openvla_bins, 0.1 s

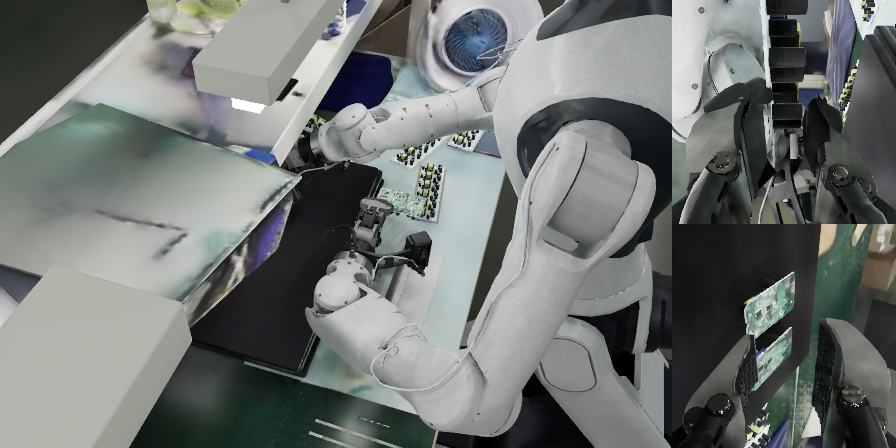R -154 -126 1425, -82 22 52, -51 -70 -51, 30. L 81 -30 1258, 33 -68 65, 0 69 72, 16. Camera 1044, 0 -70 -72

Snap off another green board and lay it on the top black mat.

132 126 125 126 116 122 65 128 128 128 128 128 128 0
